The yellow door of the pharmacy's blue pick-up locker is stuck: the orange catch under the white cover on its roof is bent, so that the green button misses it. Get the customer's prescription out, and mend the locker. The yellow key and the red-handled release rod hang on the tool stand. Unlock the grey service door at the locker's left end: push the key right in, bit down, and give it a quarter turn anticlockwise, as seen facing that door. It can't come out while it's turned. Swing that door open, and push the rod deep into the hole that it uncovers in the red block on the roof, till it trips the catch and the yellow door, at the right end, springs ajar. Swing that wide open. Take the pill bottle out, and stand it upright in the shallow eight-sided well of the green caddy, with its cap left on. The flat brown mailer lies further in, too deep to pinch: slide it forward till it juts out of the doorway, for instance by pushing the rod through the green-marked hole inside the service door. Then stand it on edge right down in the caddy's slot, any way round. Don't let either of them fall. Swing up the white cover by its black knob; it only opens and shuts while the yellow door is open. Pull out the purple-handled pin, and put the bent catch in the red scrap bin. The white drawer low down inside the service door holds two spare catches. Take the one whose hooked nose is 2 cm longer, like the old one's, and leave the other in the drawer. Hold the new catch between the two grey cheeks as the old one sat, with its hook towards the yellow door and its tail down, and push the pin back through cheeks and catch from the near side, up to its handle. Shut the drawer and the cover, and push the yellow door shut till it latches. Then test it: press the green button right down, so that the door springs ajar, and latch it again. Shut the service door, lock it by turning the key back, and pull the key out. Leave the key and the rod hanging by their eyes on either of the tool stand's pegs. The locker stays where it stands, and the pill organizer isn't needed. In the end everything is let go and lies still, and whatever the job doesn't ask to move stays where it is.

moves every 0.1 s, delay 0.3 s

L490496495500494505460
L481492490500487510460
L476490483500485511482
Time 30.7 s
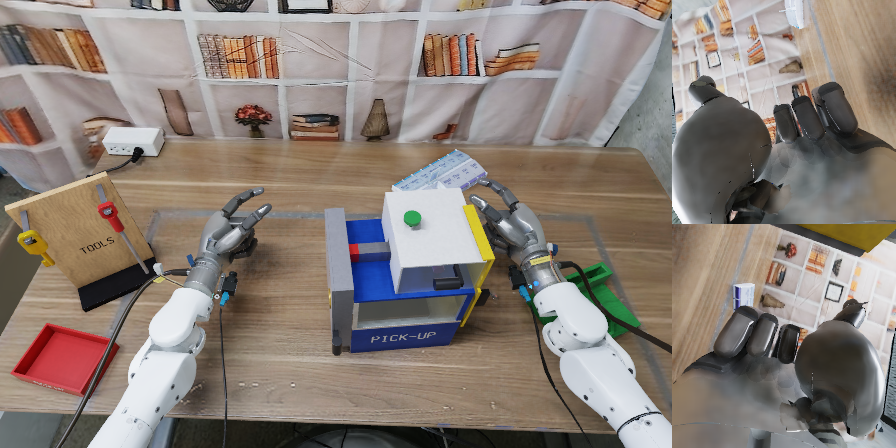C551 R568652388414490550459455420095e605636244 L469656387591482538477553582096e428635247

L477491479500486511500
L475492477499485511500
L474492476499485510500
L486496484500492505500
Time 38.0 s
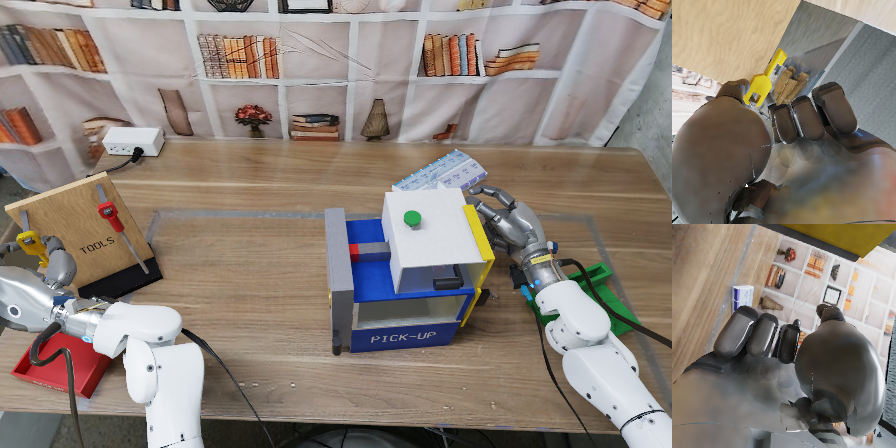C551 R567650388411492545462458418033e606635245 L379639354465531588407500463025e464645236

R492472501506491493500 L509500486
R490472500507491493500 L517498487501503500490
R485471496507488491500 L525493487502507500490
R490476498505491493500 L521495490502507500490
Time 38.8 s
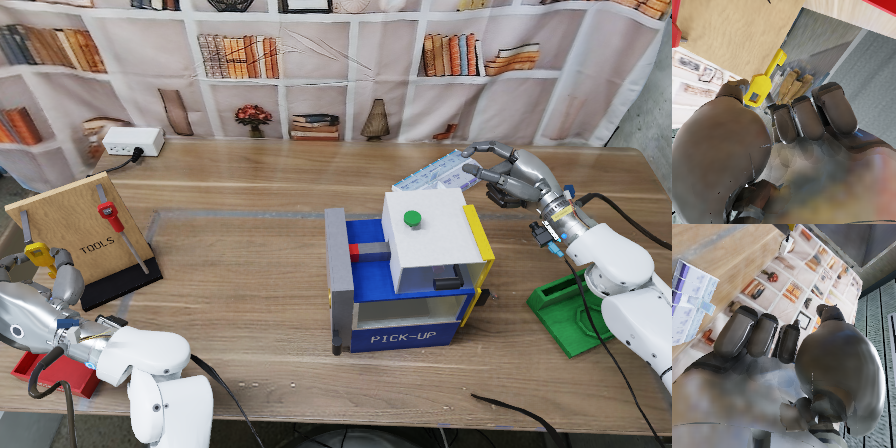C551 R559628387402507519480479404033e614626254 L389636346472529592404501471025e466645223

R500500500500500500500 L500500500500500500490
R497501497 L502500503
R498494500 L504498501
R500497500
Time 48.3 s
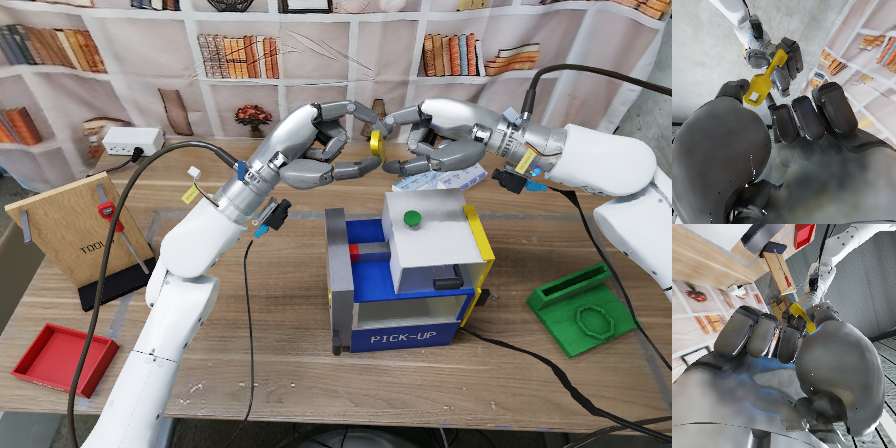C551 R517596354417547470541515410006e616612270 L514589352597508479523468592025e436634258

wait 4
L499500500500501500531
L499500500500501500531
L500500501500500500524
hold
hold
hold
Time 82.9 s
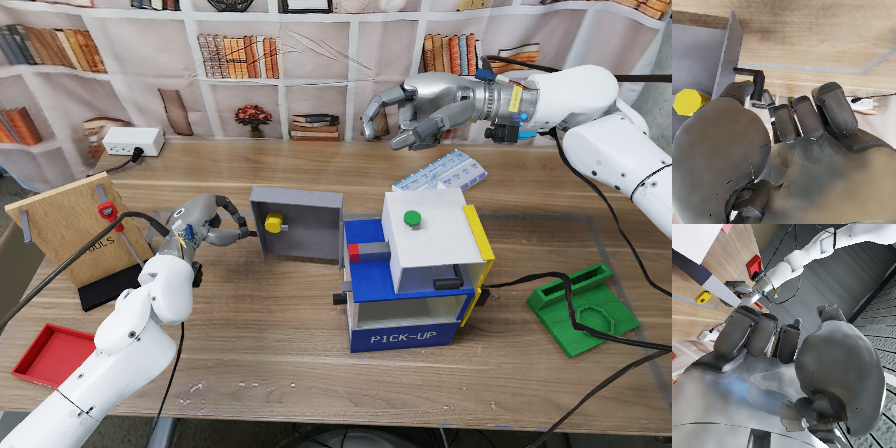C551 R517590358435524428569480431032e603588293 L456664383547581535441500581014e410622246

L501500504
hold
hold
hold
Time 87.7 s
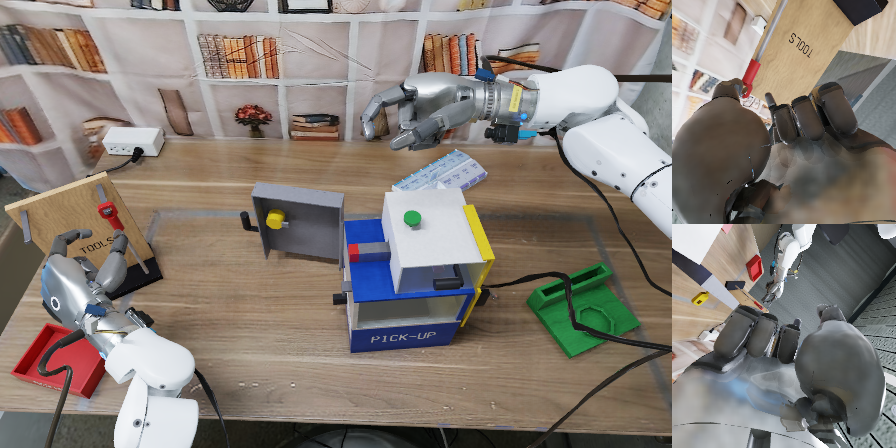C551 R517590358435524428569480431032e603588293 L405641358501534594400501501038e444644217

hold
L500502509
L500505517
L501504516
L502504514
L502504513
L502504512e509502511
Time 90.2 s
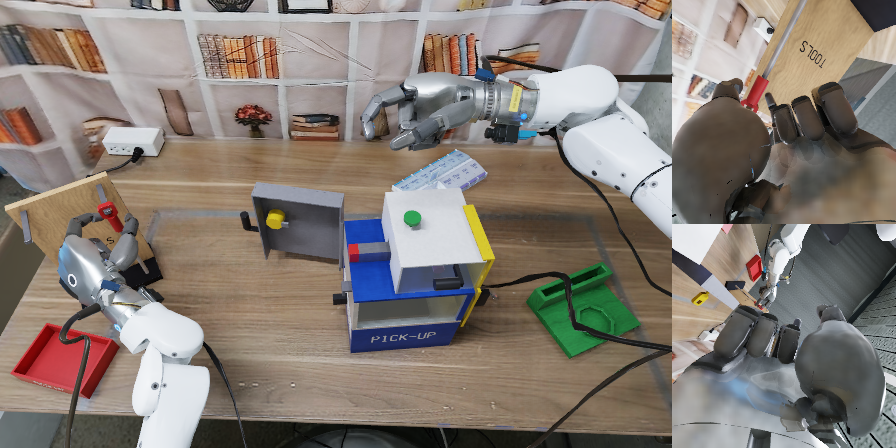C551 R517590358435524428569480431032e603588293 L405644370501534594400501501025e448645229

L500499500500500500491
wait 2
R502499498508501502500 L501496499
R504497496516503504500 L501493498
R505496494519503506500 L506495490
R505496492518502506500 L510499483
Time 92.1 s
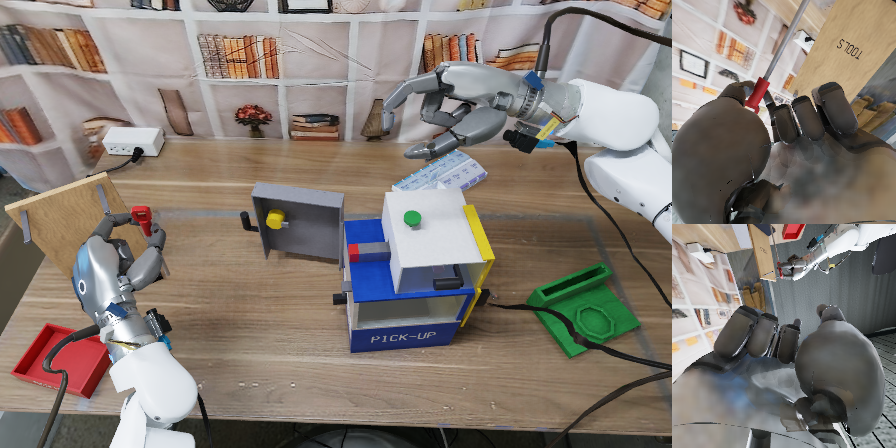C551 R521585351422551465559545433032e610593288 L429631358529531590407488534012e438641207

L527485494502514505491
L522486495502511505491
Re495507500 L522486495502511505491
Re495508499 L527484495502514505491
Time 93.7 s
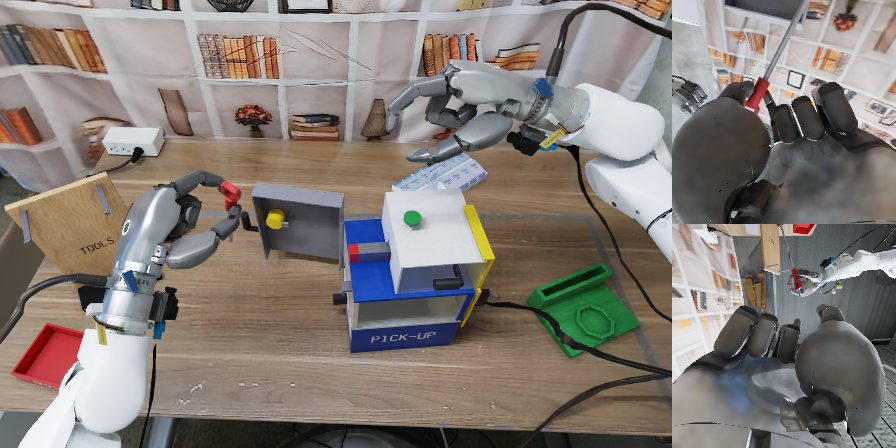C551 R522584351419552471557554438032e608598286 L468609350573536558454464581012e414629209

L521484497503511504491
L521485498503511504491
L528484496502514505491
Re495507499 L523485497502511504491
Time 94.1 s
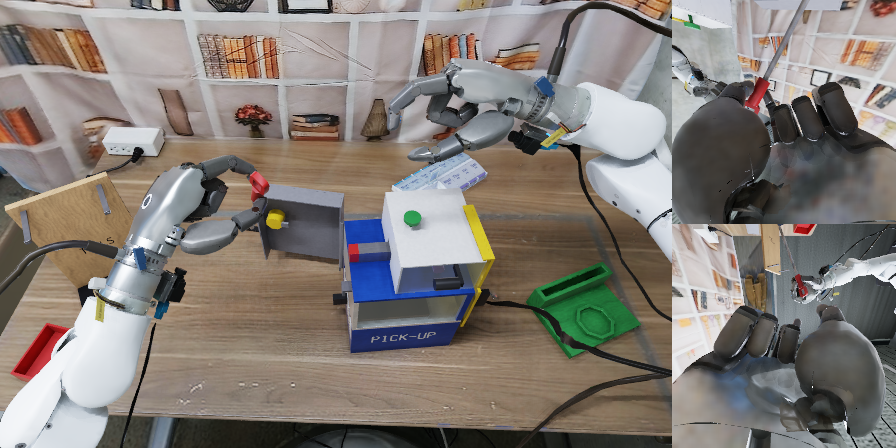C551 R522584351419552471557554438032e608598287 L477603348580539545472458586012e410626216

Re495507499 L523484497502511504491
R500498500 L528483496502514505491
L523484497503512504491
L522484498503512504491
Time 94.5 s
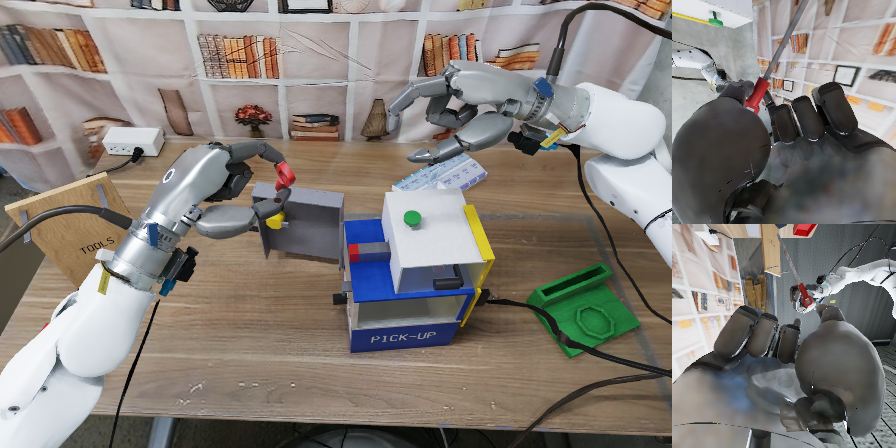C551 R522585351420552471557553438032e607599286 L487597346584543533488455588012e406623225

L527483497502514505491e495486537
L522484498502511504491
L522484498503511504491
L524485497502512504491
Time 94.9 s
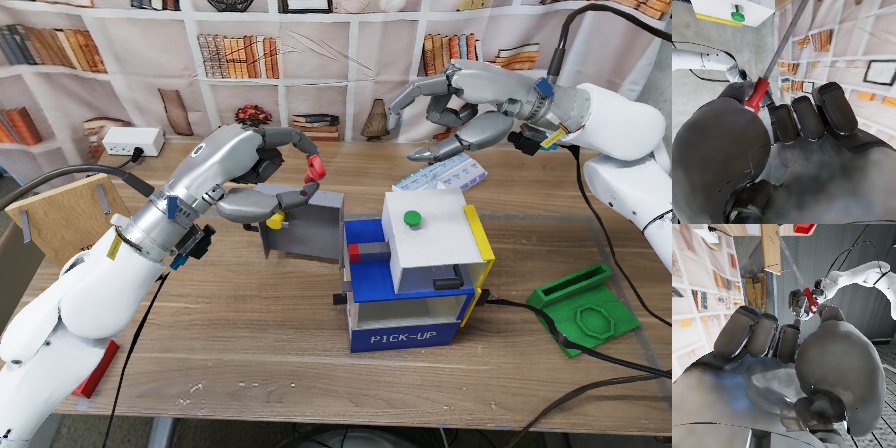C551 R522584351419552471557554438032e607600286 L498591343586548516510452587012e405619238

L523483498503511504491
Re495506500 L513489500502507502491
Re495506500 L511491500501506502491
R501498500 L512492499501506502491
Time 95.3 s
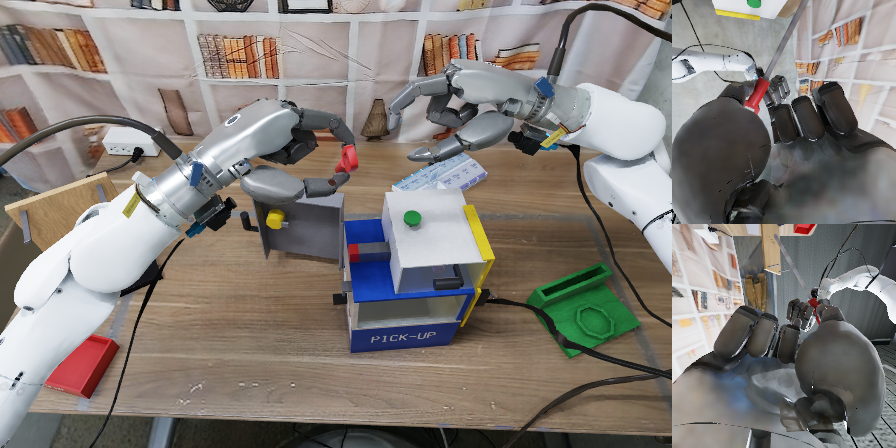C551 R522584351419552471557554438032e606600286 L506586342585553506525451584012e405616248

L512491498501506501491
L510492499501505501491
L508494500501503501491
L507494499501503501491
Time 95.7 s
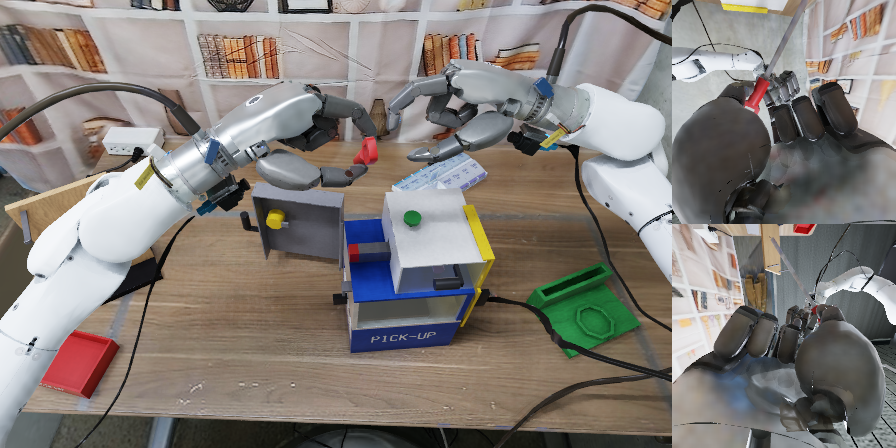C551 R522584351419552471557554437032e605601286 L510583341583555500533450580012e407614256

L507496499500504501491
L507495499500504501491
L506495499
Re495504500 L503497499
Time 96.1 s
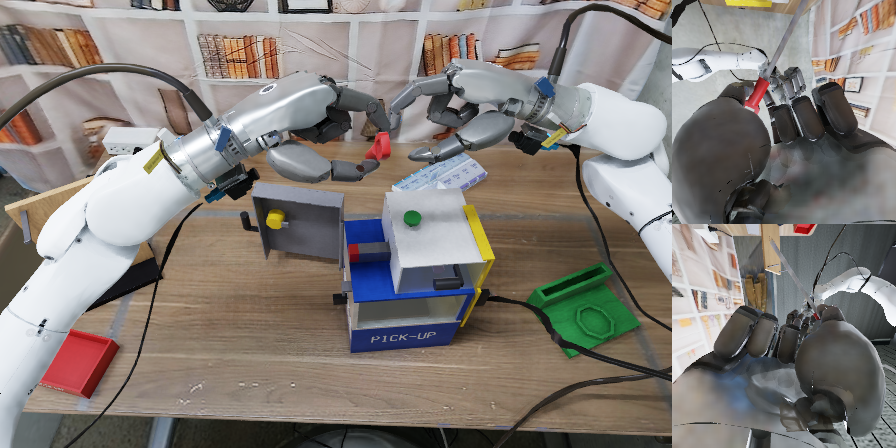C551 R523584351419552471557554438032e605601286 L514581341582557496538450578012e409613260

Re495504500
hold
hold
hold
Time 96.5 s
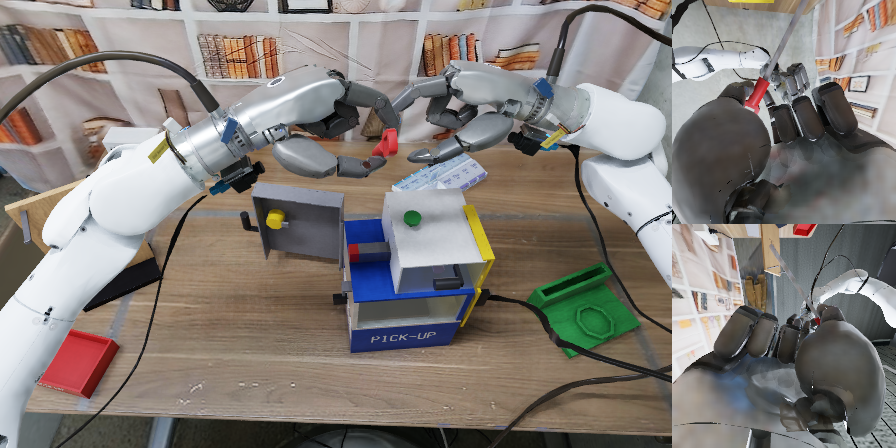C551 R522584351420552471557553438032e605602286 L515580341581558495541450577012e410613263

hold
hold
hold
hold
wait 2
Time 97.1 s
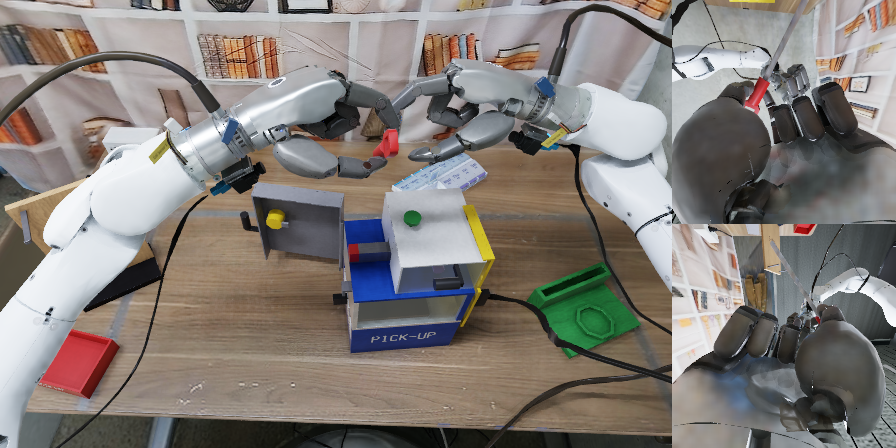C551 R523584351419552471557554438032e605603286 L515580340581558494541450577012e410613263

hold
R492504497499502502500
R486506495498504503500
R488508494498503503500
R491505495
R492504496
R492503497500501501500
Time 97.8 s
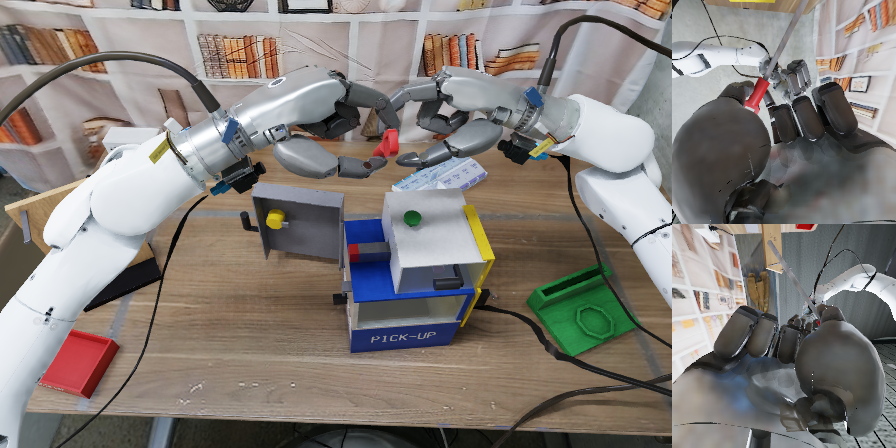C551 R519586350417549473553554435032e605606283 L515580340581558494541450577012e410613263

R495502498
R496503498
R495503498
R493503498
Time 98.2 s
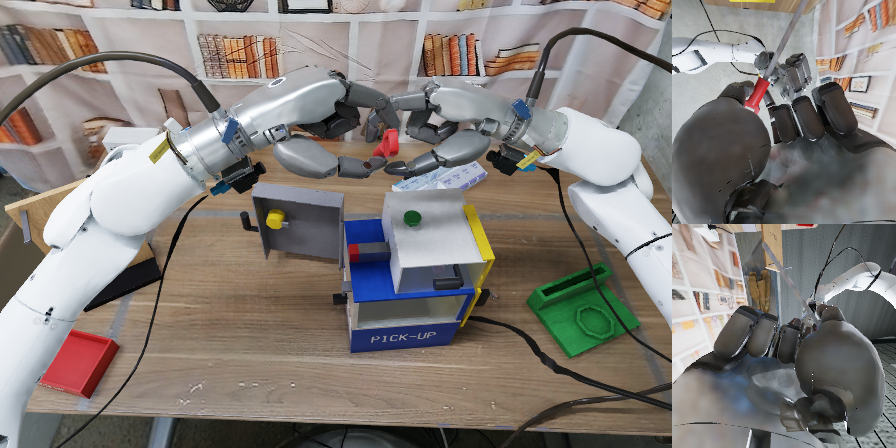C551 R515588349416548474552554434032e606609281 L515580340581558494541450577012e410613263

R493503498
R496501498
hold
hold
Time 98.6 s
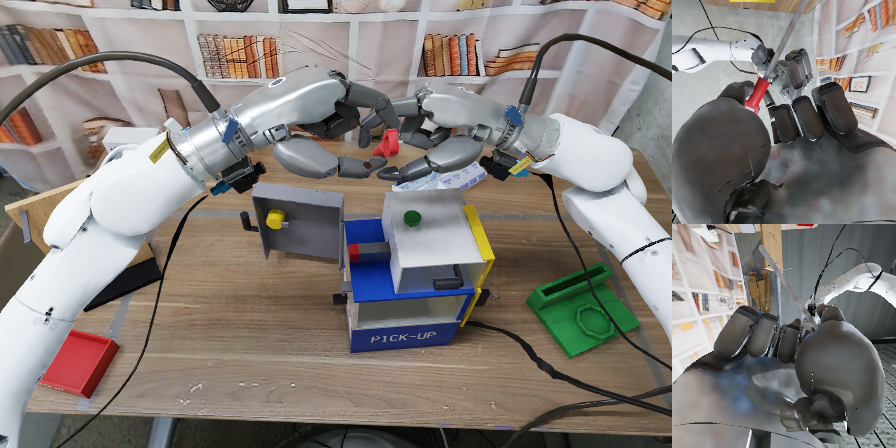C551 R513589348416548474551555434032e605610281 L515580340581558494541450577012e410613263

hold
hold
R501500501500500500467
R501500501500500500467
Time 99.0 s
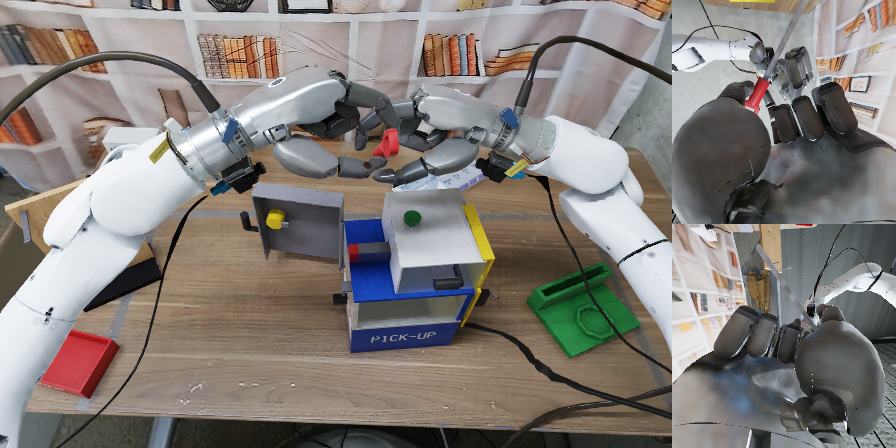C551 R512589348416548474552555434032e605610280 L515580340581558494541450577012e410613263

R500500501500500500494
hold
hold
hold
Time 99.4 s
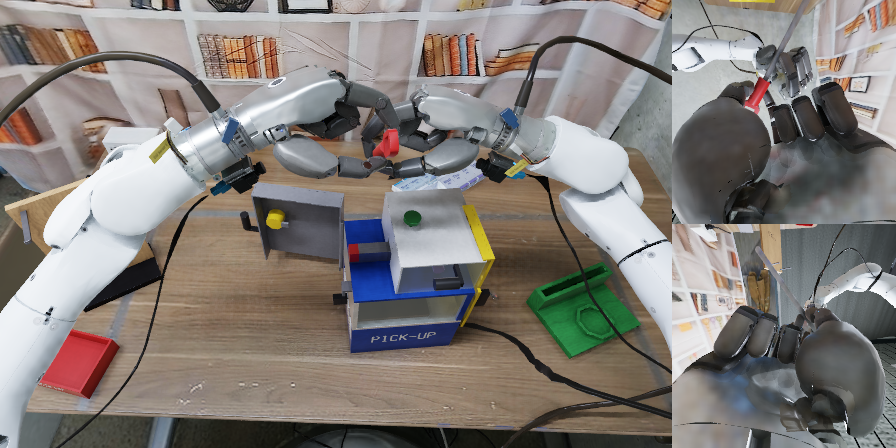C551 R512589348416548474552555434005e605610280 L515580341581558494541450577012e410613263

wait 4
L500500500500501500531
L500500500500501500531
L500500500500500500522
hold
hold
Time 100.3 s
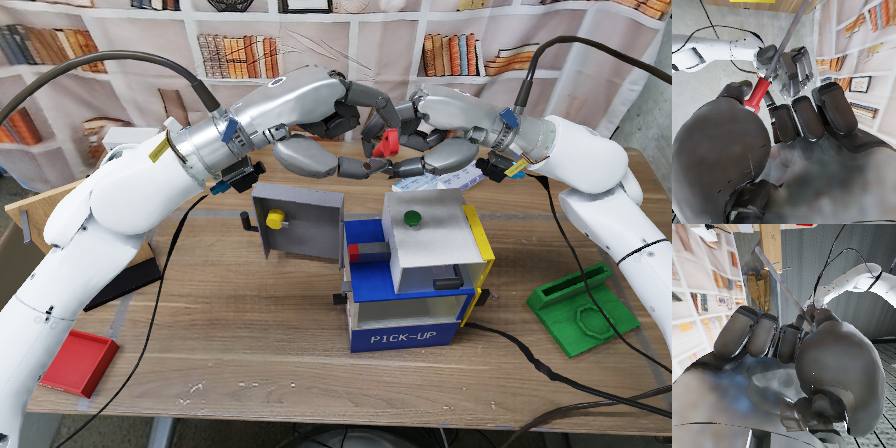C551 R512589348416548474552555434005e605610281 L515580340581558494541450576026e410613263

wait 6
L490492501
L480485502
L473481506501498502500
L471482509502495504500
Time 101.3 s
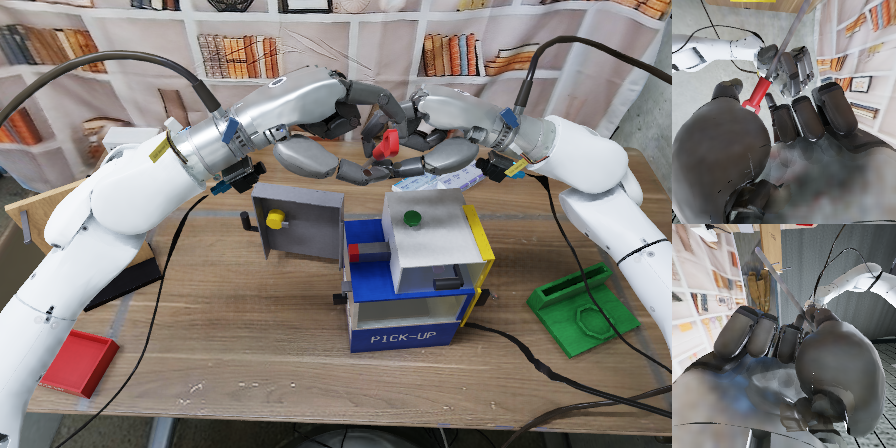C551 R512589348416548474552555434005e605610281 L514579340581558493541451577038e409612263

R503504504503507497498 L479490514502491508500
R506507509507515494498 L488498517502487512500
R509509509508517493498 L495503516503487513500
R507509507508516494498 L496502515503487513500
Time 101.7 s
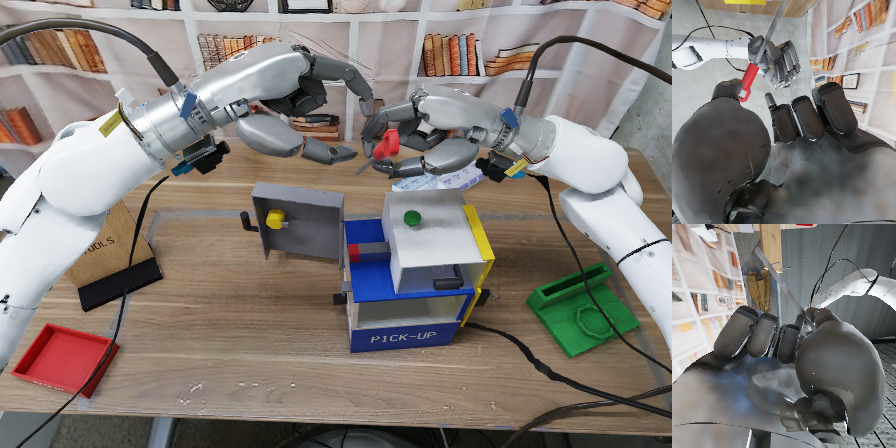C551 R512590348416549476551555433005e606611279 L505574344579561498539452578038e405607262

R506510507508516494498 L498503514502486512500
R505510507508517494498 L499502513503486512500
R504509507508517494498 L500503512502487513500
R503510505508516494498 L501504512502487513500
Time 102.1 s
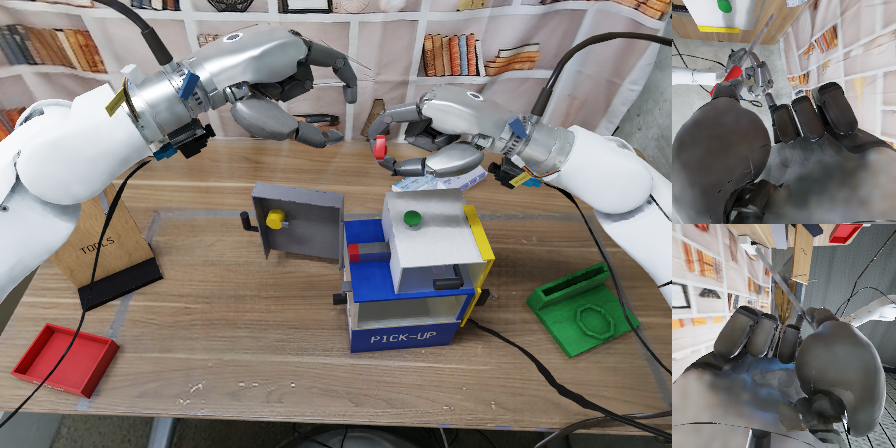C551 R515594354420559505538558428005e615614268 L501576353563575517529456585038e401600260

R502510505508516494498 L502504512502487512500
R501510506508517495498 L503504511501487512500
R500509505508517495498 L504504511501487512500
R498509504507516495498 L505502510501488511500
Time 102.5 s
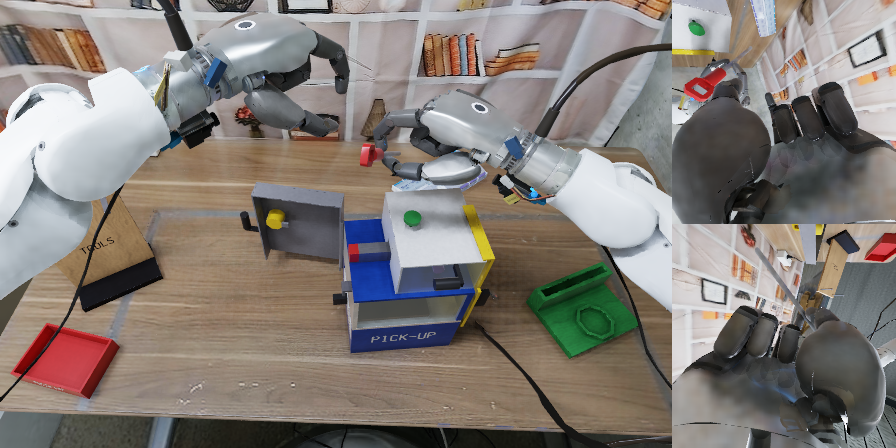C551 R517597358428564529527563428005e619618259 L500578359546584530520458588038e399596262

R496508504507516496498 L507501503500494506500
R495509504507516496498 L508500498
R493509502507516496498 L504500499
R493508502507516496498 L502501499
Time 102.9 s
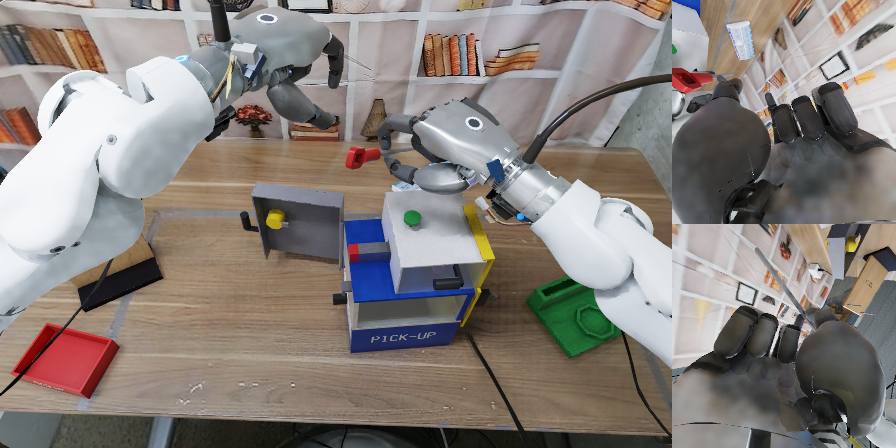C551 R518600363445564554514570430005e618623252 L499580365526589538509459591038e402593268

R491508501506516497498
R491508501506516497498
R489505501505516497498
R490505502505516497498
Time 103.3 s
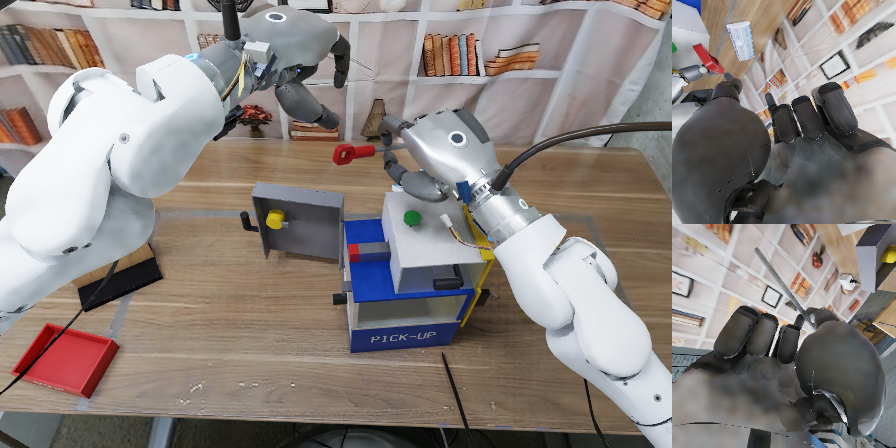C551 R519601366466559573502578438005e610630249 L500580365525589538509459591038e403592270

R490500503506516498498
R491499503505516498498
R491495502505517497498
R492493502505516498498
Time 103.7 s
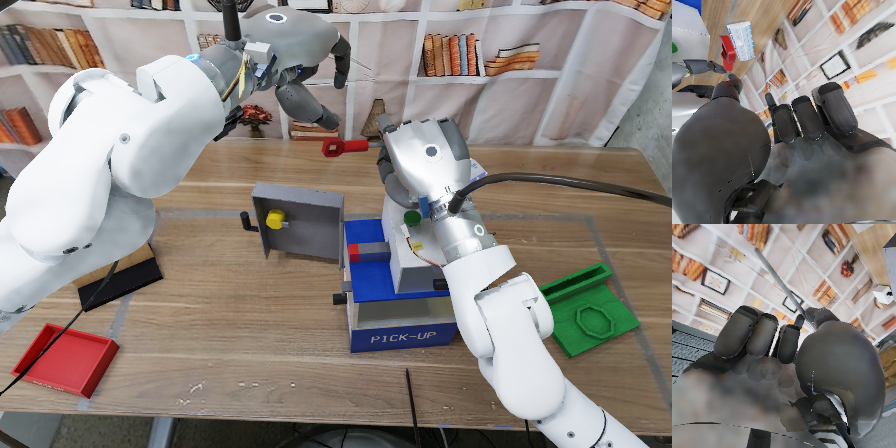C551 R518600368490552585491585447005e597637250 L500580364525589538509459591038e403592270

R492497501502509499498
R495499501501506499498
R499495501502507499498
R497494500501506499498
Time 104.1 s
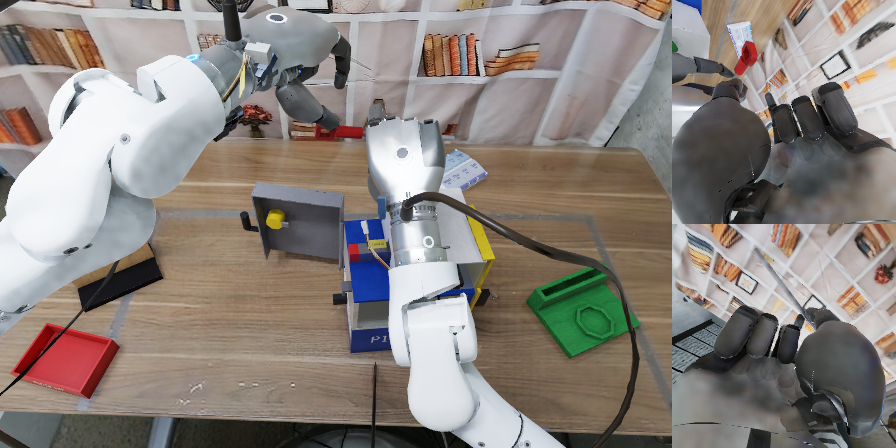C551 R517597369511545589483589457005e580641252 L500580364525589538510459591038e403592270

R497495501501506499498
R499494501502506499498
R498495501501506499498
R498499500500503499498
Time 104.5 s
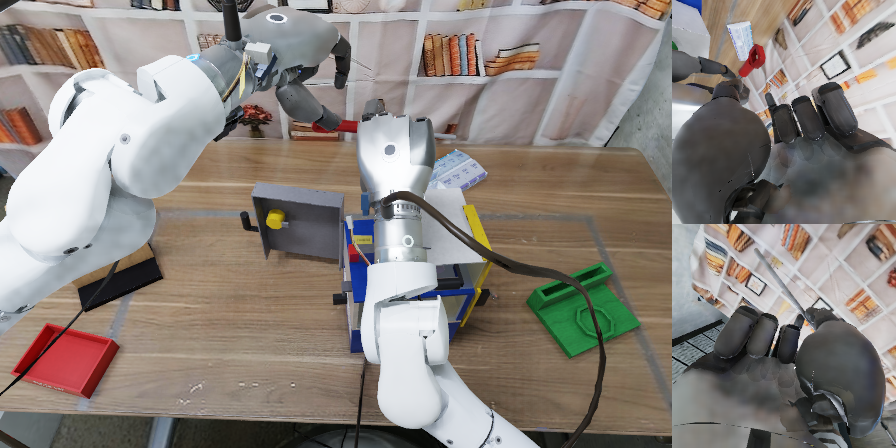C551 R517595369520542588480590461005e573641253 L500580364525589538510459591038e403592270

R497500500
hold
hold
hold
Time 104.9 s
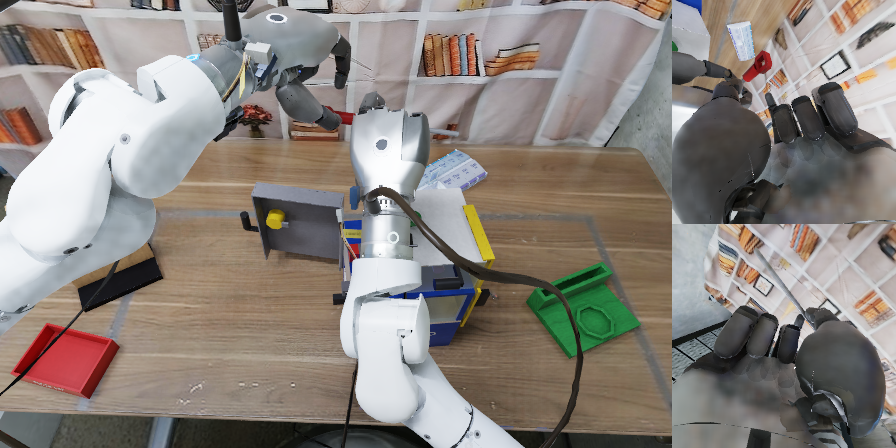C551 R517593369526541587479591464005e568640254 L500580364525589538510459591038e403592270

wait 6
L502508506497499498500
L503515511494498497500
L502514510494498497500
L501511508497498499500
L502510507
L502511505499500499500
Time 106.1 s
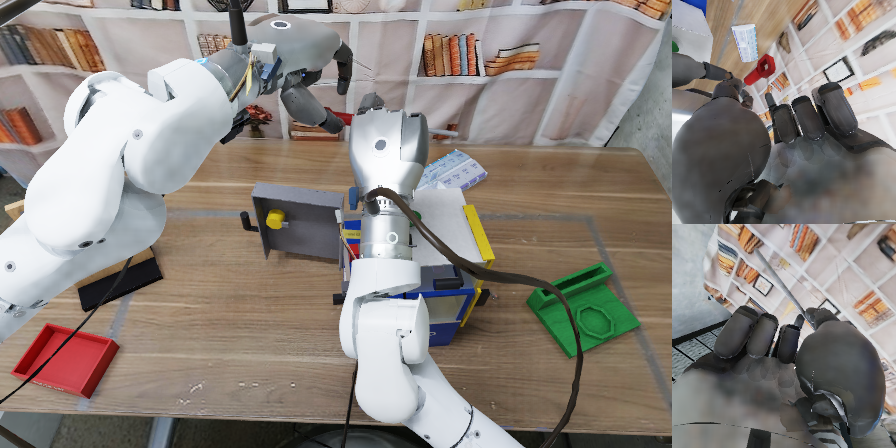C551 R516593369526541587479591464005e568640254 L502584367527590533507464593038e405594272

L501506504
L500507503
L501506503
L502508503
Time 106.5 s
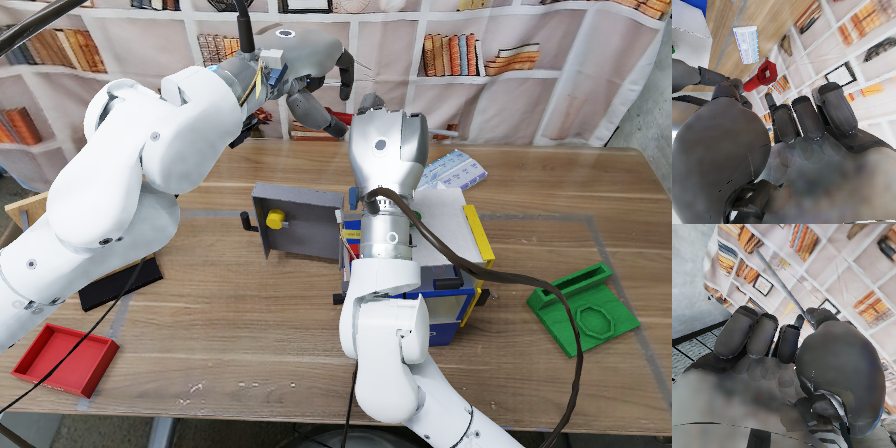C551 R516593369526541587479591464005e568640254 L502587368528591532506465594038e406595273

L502508503
L501507503
L500504502
hold
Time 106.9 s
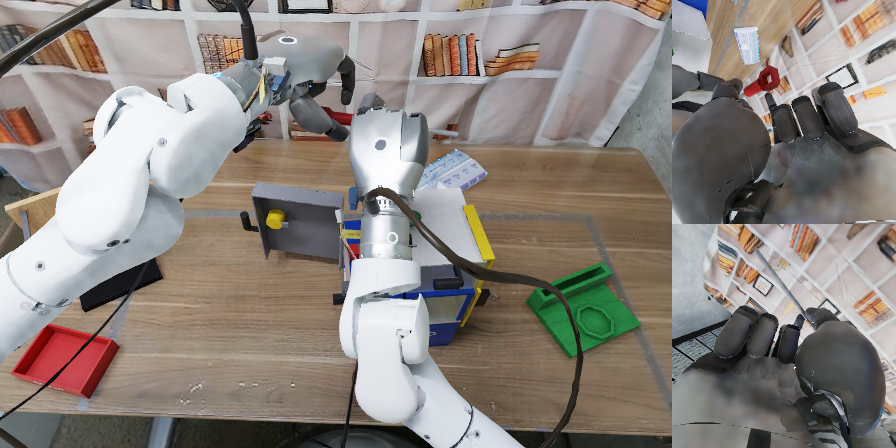C551 R516593369526541587479591464005e568640254 L503590369528591532506465594038e406596273

hold
hold
L500500501500500500461
L500500501500500500461
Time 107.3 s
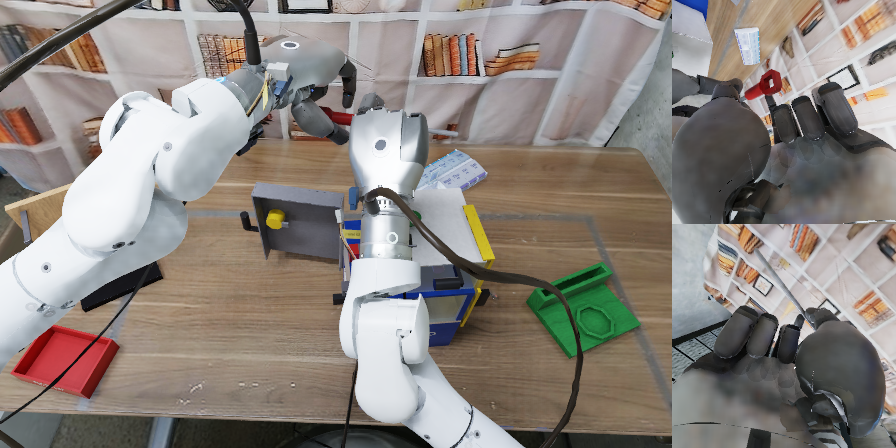C551 R516593369526541587479591464005e568640254 L503591370528591532506466594038e406597273

L500500500500500500489
L500500500500500500489
L500500500500500500489
hold
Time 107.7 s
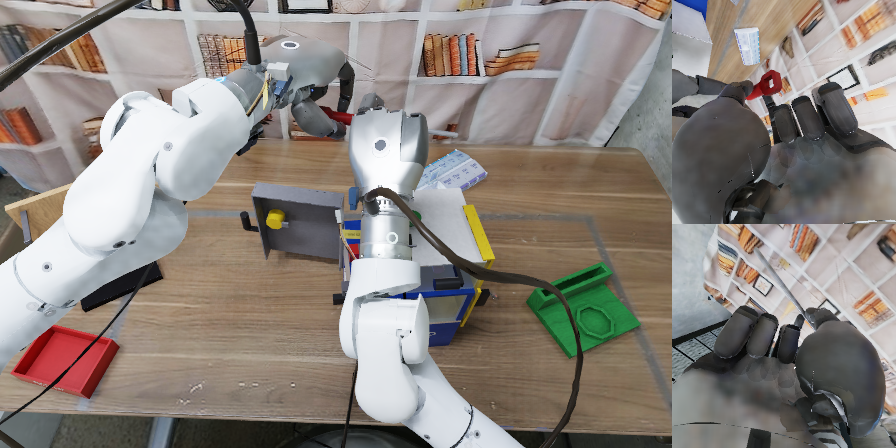C551 R516593370526541587479591464005e568640254 L503591370528591532506466594014e407597273

hold
hold
hold
R500500500500500501532
R500500500500500500532
R500501500500500500522
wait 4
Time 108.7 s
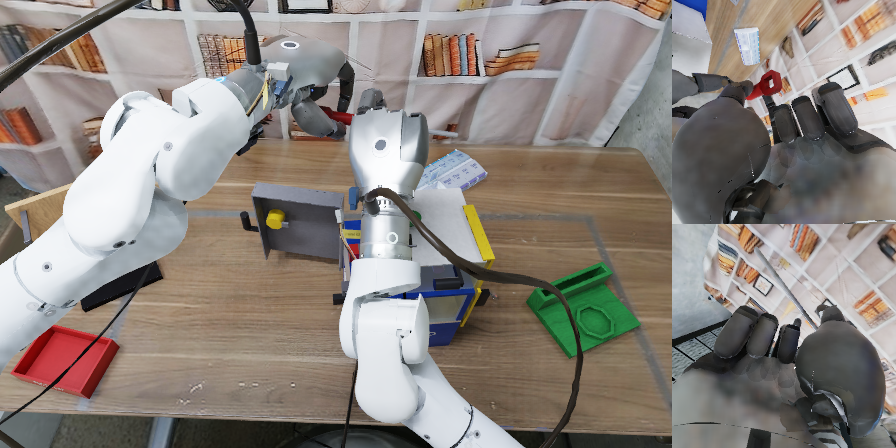C551 R516593369526541587479591464031e568640253 L503591370528591532506465594014e407597273

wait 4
R497495488
R494489477
R502489473500496500500
R514493476500493499500
R529501488499493497500 L490510495499500499490
R536505498500492497500 L480520491498500498490
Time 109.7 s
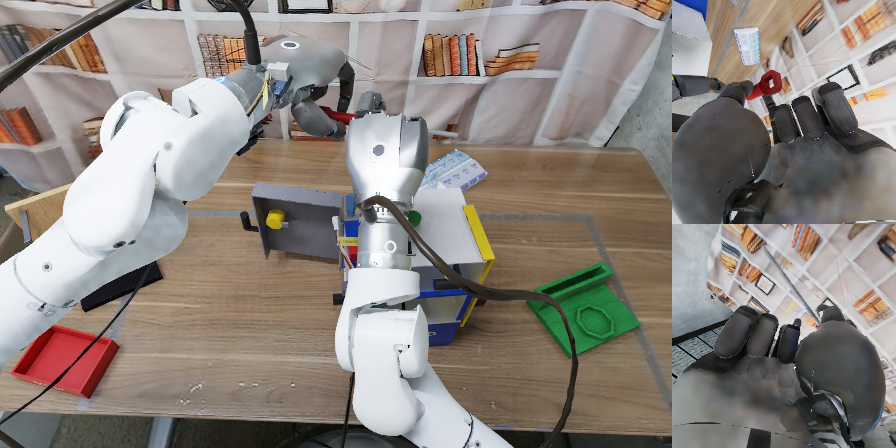C551 R515590364526541588480591464032e570641251 L503591370528591532506465594014e406597272

R540506503500492497500 L473527489497499499490
R529502502500496498500 L481520492
R528502501501496498500 L480518491497499498490
R530508501499493498500 L477519488497500497490
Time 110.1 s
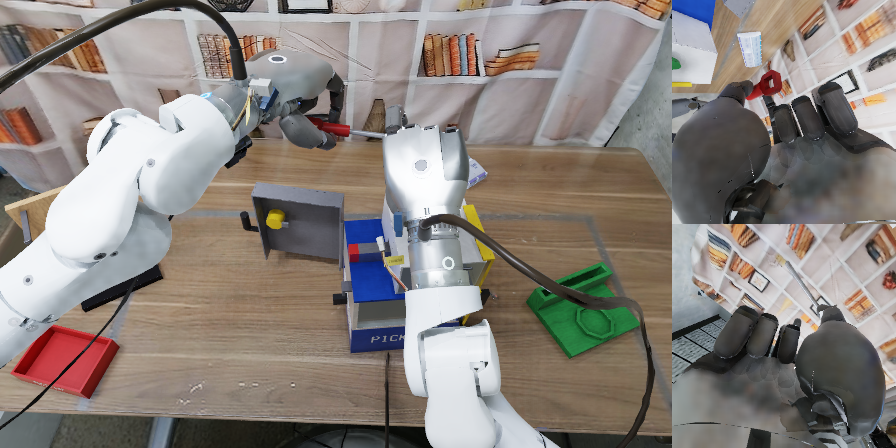C551 R525593360516542589487590459032e587641247 L499596368530591530506467594014e403597267

R540512502499493497500 L470524489497499498490
R529503500501495498500 L478518492497499499490
R528506499500495498500 L478519492496498498490
R529512497498493499500 L476520489497498497490e494505472
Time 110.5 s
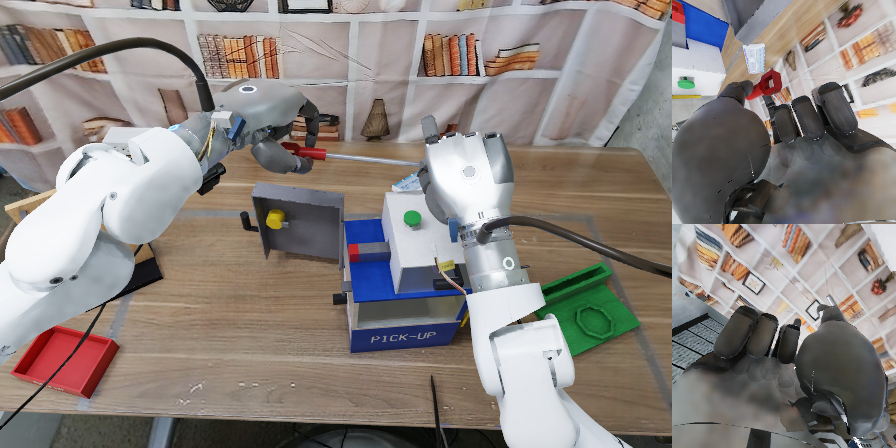C551 R536597361508544590493590457032e606635243 L491603364533591527504470595014e397596256

R536516497498493497500 L470526488496497498490e496510468
R525509498500495497500 L479520491497498498490
R523511496499495498500 L481521491497498497490
R524518493498493499500 L480525488497498497490e502516474
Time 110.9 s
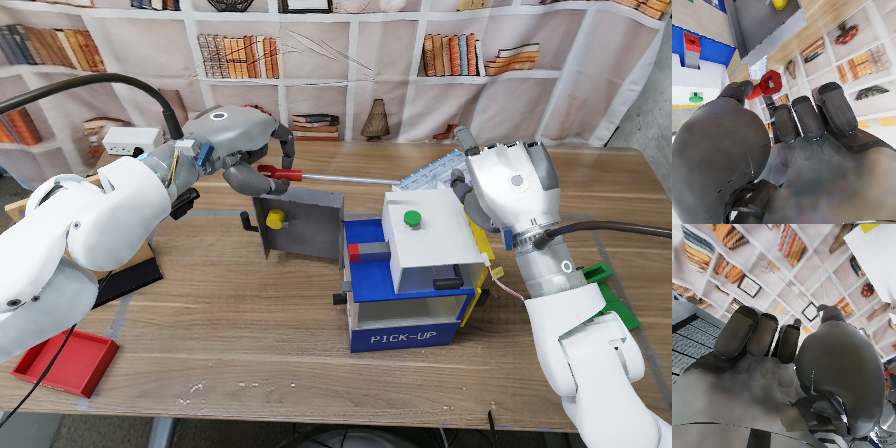C551 R548603360498546589499589454032e624623234 L481611360535591523502474597014e393595245

R531523492497492498500 L475531486496497497490e504521471
R522516495498495498500 L482522490497498497490
R520517492498496498500e507486481 L483522491497498498490
R518522487498493500500e505489477 L482526489498498498490
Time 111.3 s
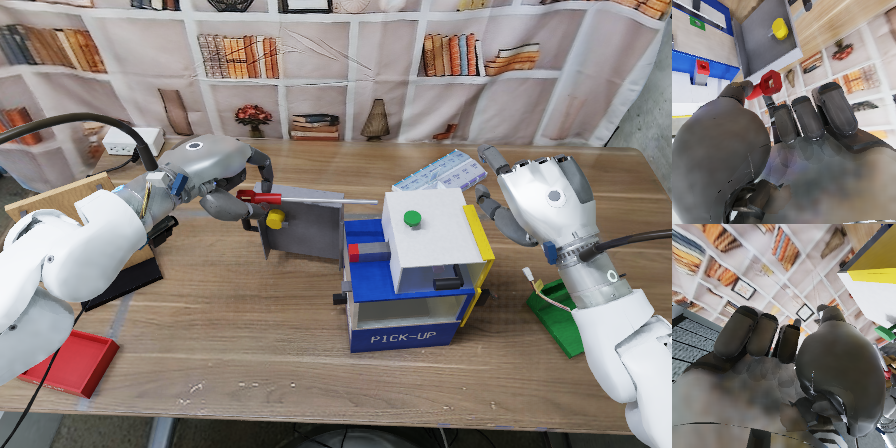C551 R557609357488548587504587452032e634611226 L473620355538590521499478598014e393600236

R524529486497493500500 L480532487497497498490
R518520491497496500500 L485524490497498498490
R514521489497495500500 L486523491498498498490
R511523483498493501500e499500483 L484526490499498498490
